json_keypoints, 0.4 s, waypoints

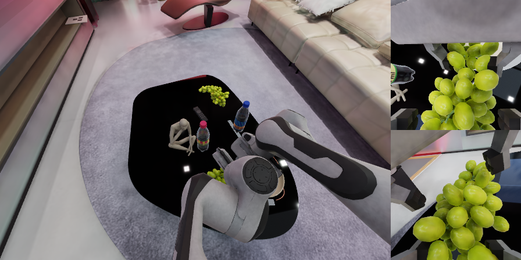R 650 -98 172, -31 59 -75, 95 25 -19, 49. L 632 -44 204, 28 -4 -96, -88 -40 -24, 77. Camera 484 97 771, 55 -7 -83, -19 -98 -4
{"right": {"points": [686.5, -168.7, 261.7, 617.2, -106.4, 178.7, 682.4, -89.2, 165.6]}, "left": {"points": [598.4, -39.3, 319.4, 589.5, -63.0, 192.6, 675.0, -24.4, 216.3]}}

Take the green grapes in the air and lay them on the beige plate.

{"right": {"points": [702.2, -219.4, 264.6, 634.8, -163.0, 177.2, 693.6, -148.4, 163.4]}, "left": {"points": [578.9, -35.8, 381.8, 568.4, -60.6, 255.0, 655.2, -21.5, 278.0]}}
